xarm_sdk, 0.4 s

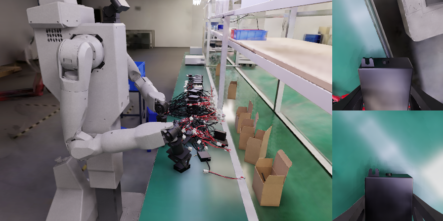R 448 -154 26, 23 26 -94, 76 -65 0, 53. L 319 92 21, -1 1 -100, -94 33 1, 53. Base. Head 0 54. Camera 470 -1194 685, -9 93 -34, 100 10 0
right.set_servo_cartesian([447.6, -153.6, 25.7, 179.8, -20.3, 49.8])
right.set_gripper_position(499)
left.set_servo_cartesian([318.5, 91.8, 20.9, 179.4, 0.1, -109.4])
left.set_gripper_position(500)
base.move(0.0, 0.0, 0.0)
head.move(0.0, 53.7)

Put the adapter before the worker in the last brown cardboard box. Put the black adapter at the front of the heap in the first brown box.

right.set_servo_cartesian([445.0, -152.2, 27.9, 180.1, -20.2, 50.1])
right.set_gripper_position(116)
left.set_servo_cartesian([319.0, 91.4, 25.2, 179.7, 0.0, -109.4])
left.set_gripper_position(117)
base.move(-0.3, 0.0, 0.0)
